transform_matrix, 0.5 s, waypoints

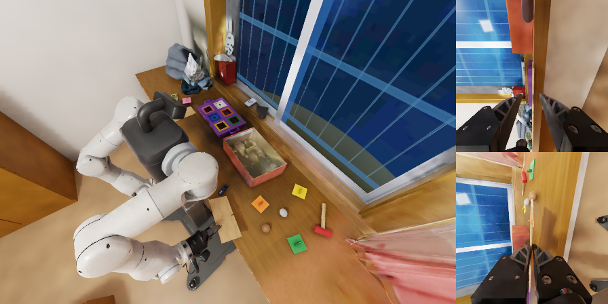R -23 -284 81, 95 -14 -27, -27 4 -96, 3. L 65 179 6, 100 0 -1, -1 0 -100, 34. Camera -110 -435 913, 41 40 -82, 70 -71 0
right matrix: -0.149 -0.270 0.951 -0.023 -0.989 0.040 -0.144 -0.284 0.001 -0.962 -0.273 0.081; gripper: 0.003
left matrix: 0.000 -0.006 1.000 0.065 -1.000 0.001 0.000 0.179 -0.001 -1.000 -0.006 0.006; gripper: 0.034

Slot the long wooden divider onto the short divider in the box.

right matrix: -0.149 -0.268 0.952 -0.023 -0.989 0.040 -0.144 -0.283 0.000 -0.963 -0.271 0.081; gripper: 0.000
left matrix: 0.002 -0.004 1.000 0.094 -1.000 0.001 0.002 0.180 -0.002 -1.000 -0.004 0.001; gripper: 0.000
